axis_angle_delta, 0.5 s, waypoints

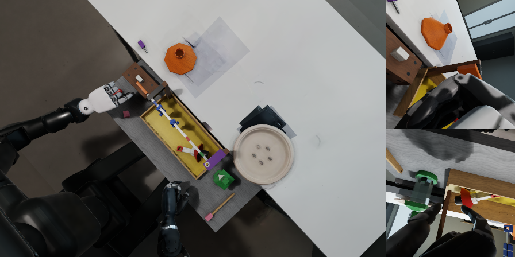R 351 -124 34, 78 2 -63, -19 96 -21, 31, tips -11 84 178, -16 134 188, -23 87 125, -40 84 125, -57 84 116. L 406 233 121, 88 -29 -37, 23 -42 88, 19, tips 21 99 169, 22 145 174, 26 104 118, 46 107 114, 62 108 107. Camera 437 -63 1102, 6 8 -100, 80 -61 0

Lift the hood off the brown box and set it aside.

right position: -1.0 -11.3 -4.1; rotation: -0.16 0.96 0.22 8.7; gripper: 3.8; thumb: 0.0 -0.1 0.0; index: 0.0 0.0 0.0
left position: 0.7 3.4 -5.6; rotation: 0.99 0.05 -0.14 40.4; gripper: 4.5; thumb: 0.0 -0.7 0.1; index: 0.0 0.8 0.1
